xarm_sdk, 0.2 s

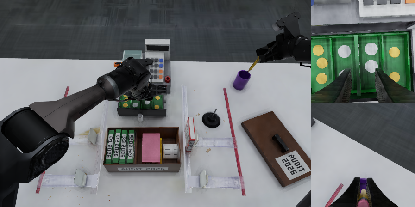R 525 -380 197, 59 35 -73, 51 -86 0, 7. L 432 5 83, 35 -3 -94, -6 -100 1, 27. Camera 13 -38 692, 54 0 -84, 0 -100 0
right.set_servo_cartesian([525.1, -380.3, 196.9, -179.9, -43.3, 30.9])
right.set_gripper_position(60)
left.set_servo_cartesian([432.3, 4.6, 83.4, 179.6, -20.3, -3.3])
left.set_gripper_position(232)

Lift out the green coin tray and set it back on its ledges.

right.set_servo_cartesian([524.6, -378.2, 196.9, -179.6, -43.2, 31.0])
right.set_gripper_position(0)
left.set_servo_cartesian([433.3, 9.6, 83.4, 179.7, -19.8, -1.9])
left.set_gripper_position(221)
